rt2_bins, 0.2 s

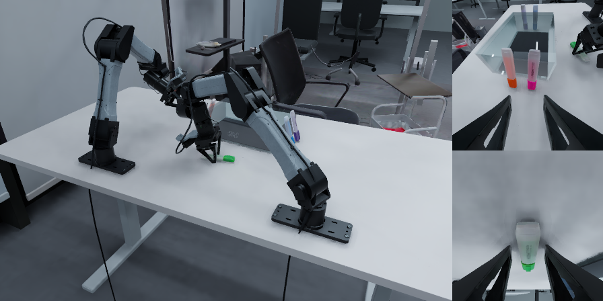R 189 36 14, 7 -27 -96, 97 24 0, 51. L 385 268 98, 13 -83 -55, -99 -13 -4, 51. Camera -723 -464 616, 78 39 -49, 44 -90 -1

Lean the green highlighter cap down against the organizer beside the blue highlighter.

0 127 128 130 127 127 127 130 128 128 128 128 128 128 120
